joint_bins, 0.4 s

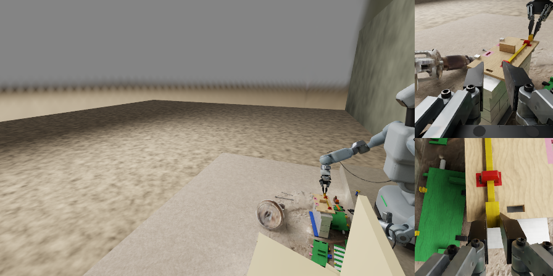R joints -27 54 -30 75 -4 -12 -63, 421 -81 239, -8 48 -87, 99 15 -1, 14. L joints 103 -43 -28 -81 -39 -45 43, 288 286 341, 69 -71 -16, -72 -69 -5, 20. Camera 602 1836 1219, 44 -86 -28, -89 -45 0

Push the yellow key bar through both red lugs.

128 130 127 131 126 125 129 0 128 128 128 128 128 128 128 48
